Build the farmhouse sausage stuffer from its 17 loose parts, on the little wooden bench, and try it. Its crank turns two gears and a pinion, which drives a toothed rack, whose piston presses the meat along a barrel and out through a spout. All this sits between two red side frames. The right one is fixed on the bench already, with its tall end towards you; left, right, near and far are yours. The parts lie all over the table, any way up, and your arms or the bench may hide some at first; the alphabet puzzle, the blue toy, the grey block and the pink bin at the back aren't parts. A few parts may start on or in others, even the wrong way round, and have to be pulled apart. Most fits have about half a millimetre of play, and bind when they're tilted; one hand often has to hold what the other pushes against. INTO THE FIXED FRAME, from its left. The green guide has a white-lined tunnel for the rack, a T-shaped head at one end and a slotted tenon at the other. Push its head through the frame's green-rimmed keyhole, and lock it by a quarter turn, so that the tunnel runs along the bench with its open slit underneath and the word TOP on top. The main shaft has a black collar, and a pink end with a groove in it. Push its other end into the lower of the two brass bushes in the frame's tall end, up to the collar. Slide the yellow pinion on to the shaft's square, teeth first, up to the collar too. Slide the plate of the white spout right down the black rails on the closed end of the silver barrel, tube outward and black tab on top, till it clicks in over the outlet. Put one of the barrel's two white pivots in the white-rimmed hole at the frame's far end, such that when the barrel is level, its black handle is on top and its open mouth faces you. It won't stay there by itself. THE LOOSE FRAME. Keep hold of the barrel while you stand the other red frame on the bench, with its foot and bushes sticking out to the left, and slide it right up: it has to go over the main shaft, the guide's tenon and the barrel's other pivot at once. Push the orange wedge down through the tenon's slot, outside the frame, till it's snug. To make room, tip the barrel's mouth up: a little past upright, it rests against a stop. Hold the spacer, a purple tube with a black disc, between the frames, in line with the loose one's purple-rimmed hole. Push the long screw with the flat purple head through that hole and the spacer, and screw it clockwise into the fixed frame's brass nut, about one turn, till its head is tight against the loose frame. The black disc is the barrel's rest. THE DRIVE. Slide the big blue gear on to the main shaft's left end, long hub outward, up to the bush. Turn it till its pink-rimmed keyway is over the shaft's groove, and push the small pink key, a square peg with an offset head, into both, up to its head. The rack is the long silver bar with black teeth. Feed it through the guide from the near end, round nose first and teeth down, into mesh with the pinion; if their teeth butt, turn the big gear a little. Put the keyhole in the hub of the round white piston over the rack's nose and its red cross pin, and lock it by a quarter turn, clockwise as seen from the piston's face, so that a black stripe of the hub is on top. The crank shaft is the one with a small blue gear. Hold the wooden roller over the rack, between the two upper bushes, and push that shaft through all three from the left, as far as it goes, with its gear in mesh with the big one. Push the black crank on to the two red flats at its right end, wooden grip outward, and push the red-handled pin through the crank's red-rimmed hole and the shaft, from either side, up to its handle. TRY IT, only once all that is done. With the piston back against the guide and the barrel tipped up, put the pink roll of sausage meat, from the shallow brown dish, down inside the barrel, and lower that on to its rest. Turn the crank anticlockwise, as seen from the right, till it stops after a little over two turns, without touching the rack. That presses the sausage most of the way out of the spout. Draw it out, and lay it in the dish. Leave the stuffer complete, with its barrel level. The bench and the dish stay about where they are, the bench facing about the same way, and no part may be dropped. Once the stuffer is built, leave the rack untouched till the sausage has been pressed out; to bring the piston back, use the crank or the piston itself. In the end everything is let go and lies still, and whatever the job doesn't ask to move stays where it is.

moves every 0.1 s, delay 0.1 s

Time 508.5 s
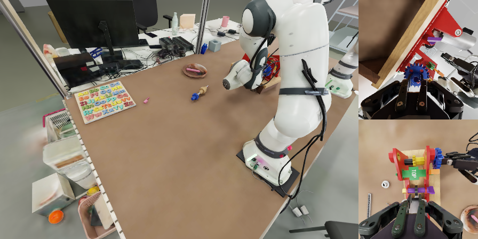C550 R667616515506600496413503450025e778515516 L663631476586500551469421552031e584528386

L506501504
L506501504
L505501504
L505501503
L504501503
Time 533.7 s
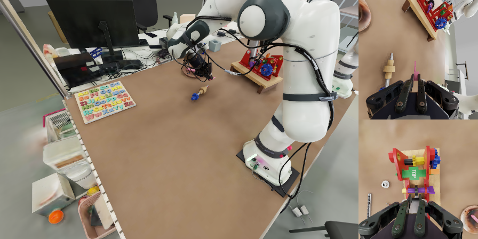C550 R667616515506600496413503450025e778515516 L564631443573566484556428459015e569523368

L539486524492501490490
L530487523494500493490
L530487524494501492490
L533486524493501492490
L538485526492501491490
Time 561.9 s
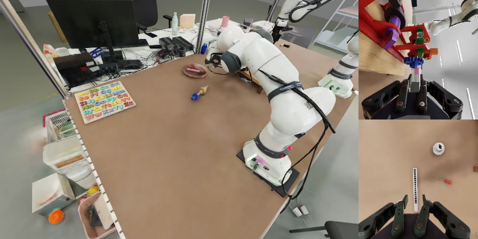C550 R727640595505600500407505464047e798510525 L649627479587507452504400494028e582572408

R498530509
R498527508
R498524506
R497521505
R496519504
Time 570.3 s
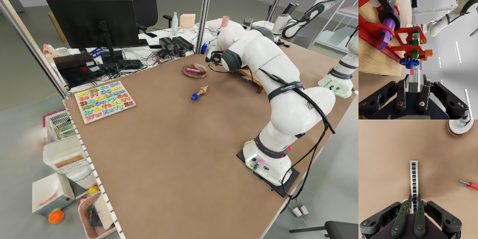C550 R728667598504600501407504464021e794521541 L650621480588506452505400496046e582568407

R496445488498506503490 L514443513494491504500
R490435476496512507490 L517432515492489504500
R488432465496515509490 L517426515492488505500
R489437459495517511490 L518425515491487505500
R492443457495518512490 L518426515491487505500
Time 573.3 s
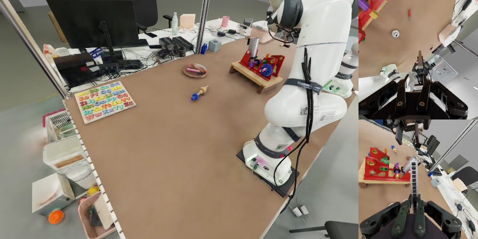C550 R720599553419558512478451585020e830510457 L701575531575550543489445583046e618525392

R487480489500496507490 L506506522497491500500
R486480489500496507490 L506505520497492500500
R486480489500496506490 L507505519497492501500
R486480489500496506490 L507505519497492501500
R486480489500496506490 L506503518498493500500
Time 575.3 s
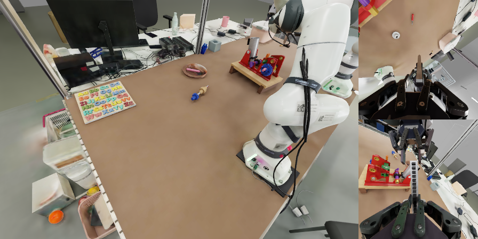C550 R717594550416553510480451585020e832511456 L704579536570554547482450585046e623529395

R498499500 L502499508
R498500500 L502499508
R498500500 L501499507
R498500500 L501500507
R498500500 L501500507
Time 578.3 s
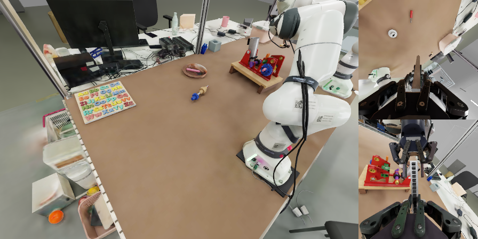C550 R717594550415552510479450584020e832511456 L711583542568555549480450584046e629538400

L505502507
L505502506
L505503505
L505503504
L503502503
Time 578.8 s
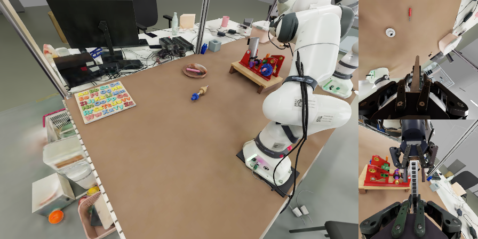C550 R717594550415552510479450584020e832511456 L713585545568555549479450584046e631542402

L501501502
hold
hold
L499499500499501500460
L500499499499501500460
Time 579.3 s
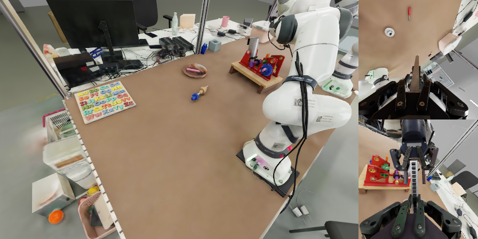C550 R717594550415552510479450584020e832511456 L714585545568554549479450584044e631543403

L500500498499501500460
L501501498499501500468
L500500499499501500476
L500500499499501500477
L500500498499501500477
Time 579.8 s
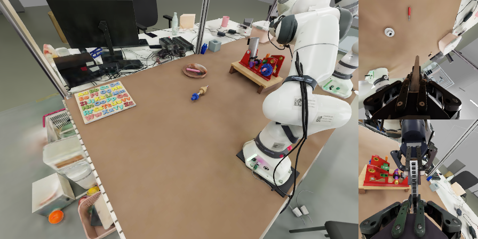C550 R717594551415552510480450584020e832511456 L714585546568554549479450584023e631543403

hold
hold
hold
hold
hold
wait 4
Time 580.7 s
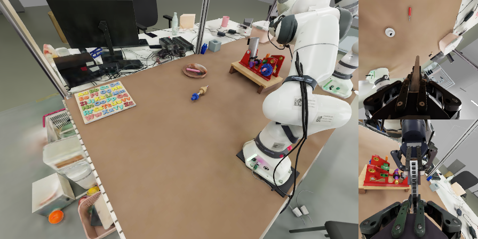C550 R717594551415552510479450584020e832511456 L714585545568555549480450584023e631543403

hold
R500501500500499499514
R500501500500499500513
R500501500500499500513
R500501500500500500506
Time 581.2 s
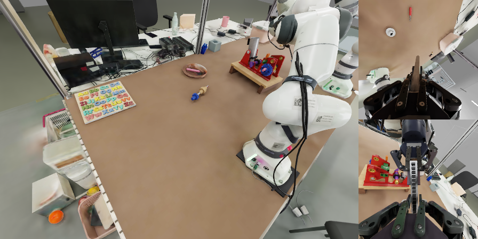C550 R717594551415552510479450584030e832511456 L714585545568555548480451585023e631543403

L499498501
L499498501
L499498501
L499498501
L499498501
L499498501
L499498501
L499498501
hold
R514493499
R526485498
R538477496
R544472490
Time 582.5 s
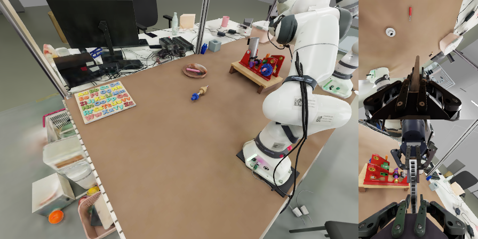C550 R720592552416553511479449584033e834512454 L714585545568555548480451585023e631543403

R535478486
R524487485
R514496487
R508501490
R506503492497498498500
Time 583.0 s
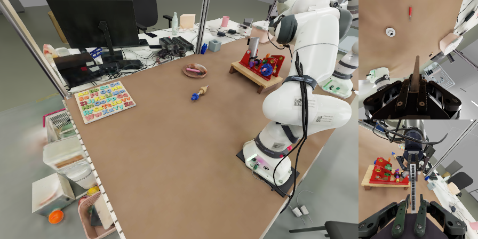C550 R728585551415551512481448583033e842521445 L714585545568555548480451585023e631543403

R504503493497498498500
R504503494497499498500
R504502495497499499500
R504502495497499499500
R504502495497499499500
R504502495497499499500
R504502495497499499500
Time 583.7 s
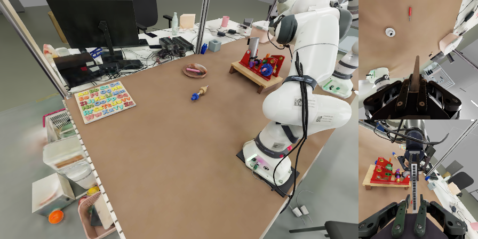C550 R728585550415551511480448583033e843521444 L713585545568555548480451585023e631543403

R504501496
R503500498
R502500499
R502500500
hold
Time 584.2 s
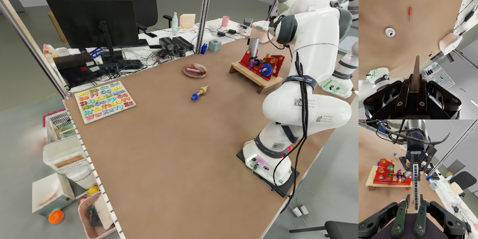C550 R729586549415552509479450584033e843521444 L714585545568555548480451585023e631543403

hold
hold
hold
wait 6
L500489493502501508490
L500477485504501516490
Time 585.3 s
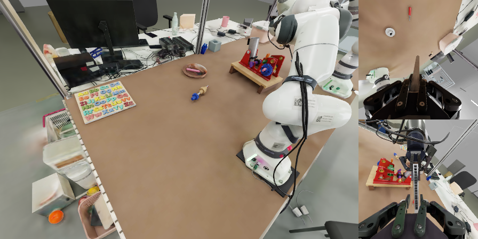C550 R729586549415552510479450584033e843522444 L714585545568555548480450584023e632543402

L500473473505501523490
L499472462504501526490
R498515503498497495540 L495480456503500525490
R496530506496493490540 L490489453502499525490
R494534508495493489540 L486497460500498520490
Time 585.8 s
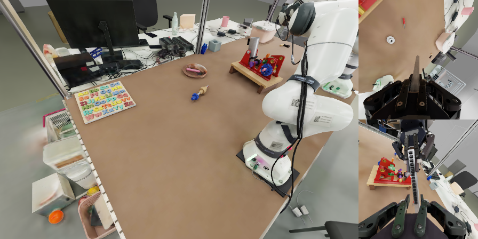C550 R730587549416554508477451584040e842521445 L717575537555565552499438579023e636533394

R491540513493491488532 L484501460500497520490
R488543516492490487523 L484502460501497520490
R487541517493489488515 L486502462501497518490
R486544518492488490506 L488500460502497518490
R486547517491487491500 L487499459503497518490
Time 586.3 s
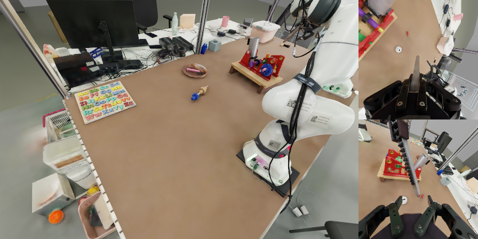C550 R730601550426567495462464585077e832511457 L717574524539574555516436575023e639523383

R486546516491487492500 L487499461503497517490
R487548516490487494500 L487499460503497517490
R487550515488486495500 L486499459503497518490
R488548514488487497500 L486499461502497517490
R489550514487487499500 L485499459502497518490
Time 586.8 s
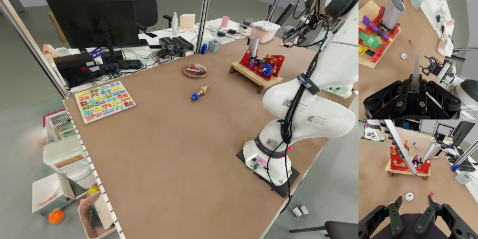C550 R729616552435573479449478583077e819502477 L717574512524577559530436571023e640516373

R489552512486486500500 L484499458503496519490
R490548511488487501500 L483498462503496518490
R490550509486487504500 L484498460503496519490
R490552507485487506500 L483497458504496520490
R491544507487489506500 L482496465504495517490
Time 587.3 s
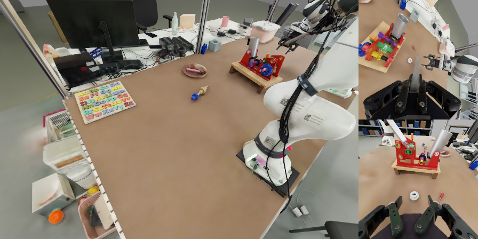C550 R728633552442568455436495576077e807503507 L718575496507577564548442566023e639511363

R492547506486490509500 L483495462505495518490
R492548504485489511500 L482495460506496520490
R492539504488491510500 L482494469505495516490
R492542503488492512500 L484494466506495517490
R492543502487492514500 L483493463507496520490
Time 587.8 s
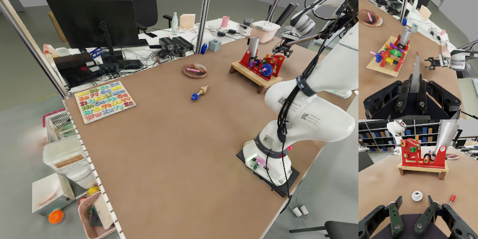C550 R728646552443553438428503569077e800513531 L717575482491573568562451562023e638508356

R493536501489493512500 L483492470506496516490
R493538501488494513500 L486492466507496517490
R493540500487494515500e499563563 L485491464508496519490
R493533500490495514500e504554552 L484490472508495516490
R493526502494497511500 L487492468509496517490
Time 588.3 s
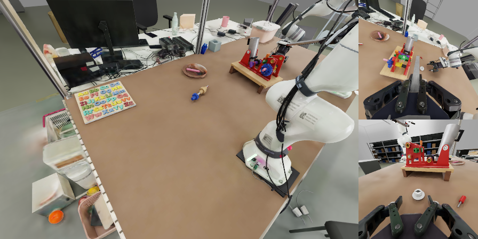C550 R728656550442535426423505563077e797526548 L717577469476565572573463558023e638507351

R492517503497499508500 L486493465510497519490
R491510502500499506500 L485492473509496516490
R491505500501498504500 L487496470509496517490
R492505498501498504500e510508509 L487498468510497519490
R494505498501499503500e512509510 L487497476510497515490
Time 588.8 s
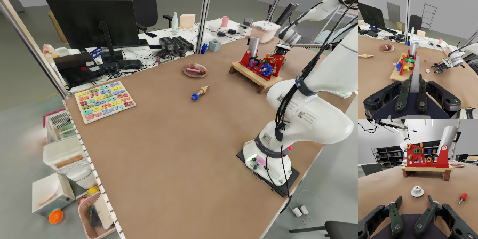C550 R728660551441528424422503562077e799534556 L716579455464554576581477554023e640507348

R495507499 L490506477510497515490
R495511501 L491513479510497516490
R495513500 L491517480511497516490
R494514498e509510510 L494524485511497514490
R493514498e511510510 L495529491510497512490
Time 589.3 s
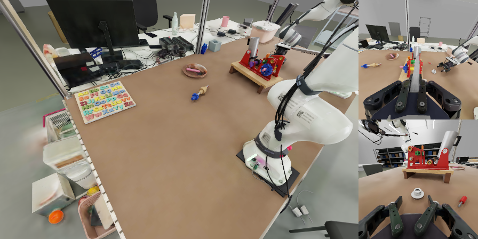C550 R728658551441526424421502561077e802534558 L714587444457543579586492551023e644508346

R493513498 L495532495510497510490
R494512499 L494520500509496507490
R494512499 L495520503509496505490
R494512498e510509509 L496521505509496504490
R494512498e512510509 L496526506510497504490
